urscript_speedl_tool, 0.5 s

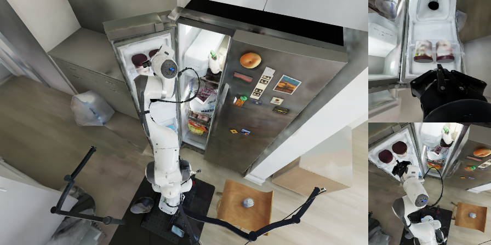R -175 643 801, -34 52 79, -92 -1 -40, 1. Camera 2299, 0 85 53, 100 0 0

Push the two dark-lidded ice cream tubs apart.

speedl(in_tool([0.000, 0.000, -0.001, 0.00, 0.01, -0.01]), a=5)
rq_move(254)
